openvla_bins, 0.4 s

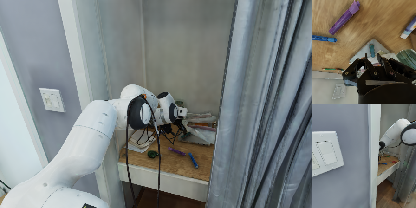R 183 184 1203, 44 68 59, -38 -45 81, 40. Camera 761, -2 -91 -42

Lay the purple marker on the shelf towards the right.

118 141 109 128 169 168 115
